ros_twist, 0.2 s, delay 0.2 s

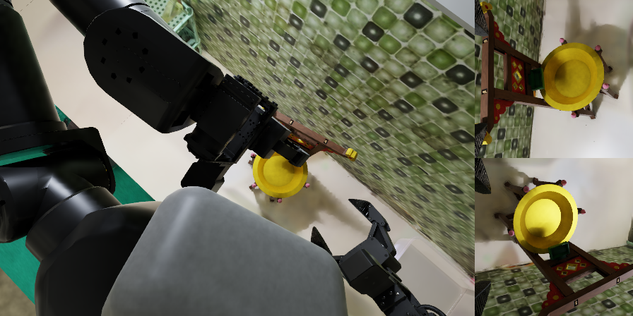R 275 -138 277, 33 56 -76, 94 -10 33, 92. L 308 53 352, 36 -21 -91, 4 98 -21, 92. Camera 160 37 851, 11 10 -99, 67 -74 0

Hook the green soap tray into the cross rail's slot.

finished: true
